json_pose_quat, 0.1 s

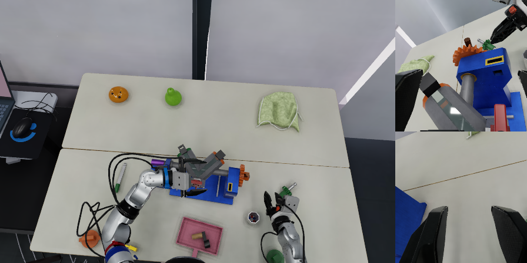R 338 -267 93, 92 17 -36, 3 -93 -35, 38. L 340 -23 239, 19 -95 -24, -88 -6 -47, 81. Camera 39 -18 1109, 47 3 -88, 6 -100 0
{"right": {"position": [0.338, -0.267, 0.093], "rotation": [0.158, -0.820, 0.086, -0.543], "gripper": 0.038}, "left": {"position": [0.340, -0.023, 0.239], "rotation": [0.258, 0.466, -0.637, 0.558], "gripper": 0.081}}

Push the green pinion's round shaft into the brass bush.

{"right": {"position": [0.335, -0.293, 0.070], "rotation": [0.112, -0.817, 0.250, -0.507], "gripper": 0.039}, "left": {"rotation": [0.257, 0.466, -0.637, 0.558], "gripper": 0.082}}
